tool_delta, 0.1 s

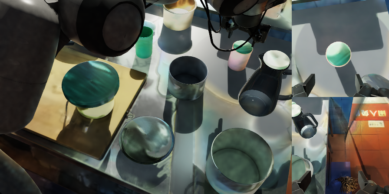R 477 436 230, 20 89 41, 91 -1 -42, 89. L 324 645 725, 17 96 23, 84 -2 -55, 78. Camera 811, 1 80 60, 100 -1 0

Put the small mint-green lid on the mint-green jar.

L526503539502501500499
